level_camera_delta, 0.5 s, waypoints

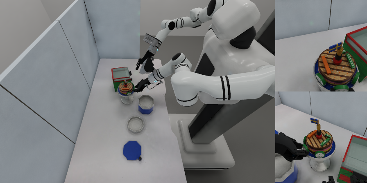R 13 558 652, -55 71 -45, -64 0 77, 37. L -8 590 510, -62 77 17, 26 0 97, 29. Camera 730, 0 77 64, 100 0 0

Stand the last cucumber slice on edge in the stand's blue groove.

R501501499500499500499 L496506500500499500489
